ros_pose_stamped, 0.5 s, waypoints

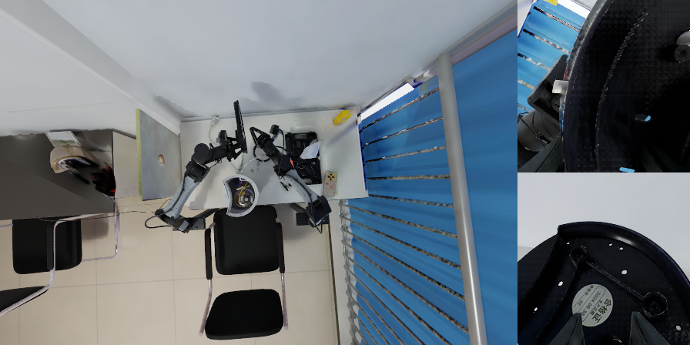R 480 -53 410, 69 61 39, 28 26 -92, 28. L 423 -3 392, 32 -94 -12, 48 5 87, 42. Camera 249 -73 1207, 5 1 -100, -4 -100 -1
right_pose: {position: {x: 0.4802, y: -0.0529, z: 0.4102}, orientation: {x: -0.504, y: 0.229, z: -0.337, w: 0.761}}
right_gripper: {position: 0.0276}
left_pose: {position: {x: 0.4232, y: -0.0028, z: 0.3920}, orientation: {x: 0.686, y: 0.299, z: -0.055, w: 0.661}}
left_gripper: {position: 0.0417}

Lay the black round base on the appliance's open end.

right_pose: {position: {x: 0.4864, y: -0.0450, z: 0.4004}, orientation: {x: -0.512, y: 0.227, z: -0.340, w: 0.755}}
right_gripper: {position: 0.0270}
left_pose: {position: {x: 0.4076, y: -0.0018, z: 0.4325}, orientation: {x: 0.668, y: 0.250, z: -0.038, w: 0.700}}
left_gripper: {position: 0.0354}
